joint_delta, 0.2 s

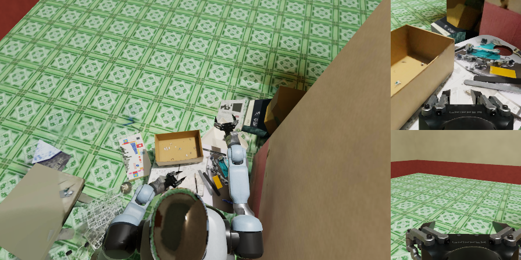R joints -52 81 29 98 6 -28 -7, 665 -209 260, 95 15 -26, 16 -99 2, 104. L joints 84 -63 -16 -118 2 27 31, 327 38 106, 49 -63 -60, -79 -61 1, 39. Camera 25 -34 1378, 43 0 -90, 0 -100 0

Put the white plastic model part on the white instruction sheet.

L504501499497500499500501
